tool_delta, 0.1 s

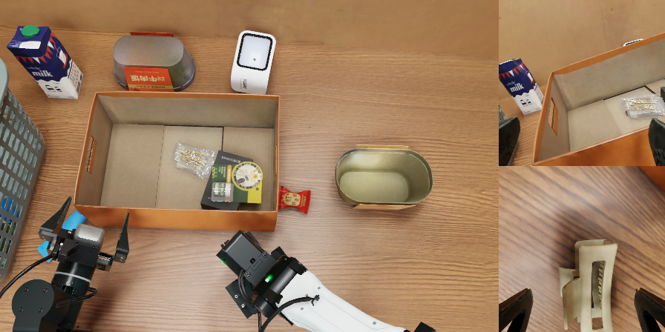R 22 881 96, -10 98 15, 80 -1 60, 79. L -261 734 195, 19 10 98, 94 28 -21, 94. Camera 923, 0 93 36, 100 0 0

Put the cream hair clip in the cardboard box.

R496501512501497499501 L500500500500500500500
